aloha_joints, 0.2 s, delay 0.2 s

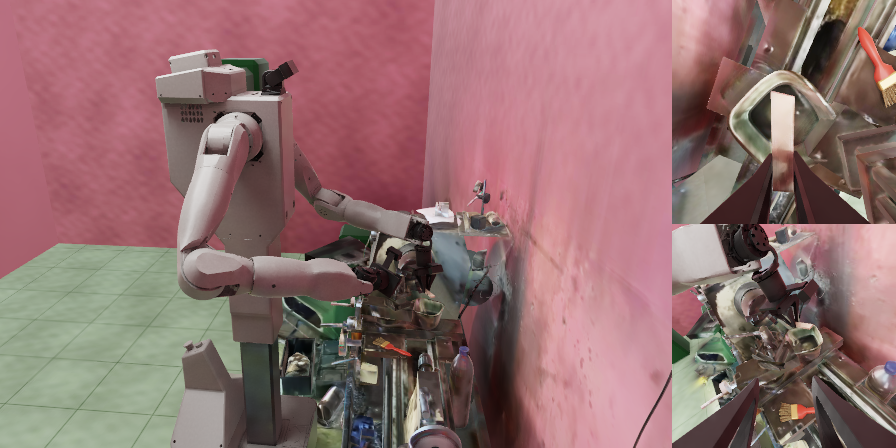R joints 0 -57 26 105 -52 -14 34, 500 -190 319, 40 85 -35, 82 -50 -28, 45. L joints 30 17 -42 -74 -33 53 66, 621 37 172, 11 -21 -97, -91 -42 -2, 17. Torso joints -94. Base. Head 5 60. Camera 498 -1635 1024, -11 93 -34, 99 12 0
[0.518, 0.300, -0.731, -1.298, -0.569, 0.933, 1.155, 0.18, 0.000, -0.987, 0.446, 1.831, -0.903, -0.248, 0.602, 0.49, -0.094, 0.000, 0.000, 0.000, 0.089, 1.050]

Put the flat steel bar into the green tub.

[0.463, 0.234, -0.689, -1.235, -0.614, 0.913, 1.128, 0.00, 0.000, -0.987, 0.446, 1.831, -0.903, -0.248, 0.602, 0.50, -0.094, 0.000, 0.000, 0.000, 0.089, 1.051]
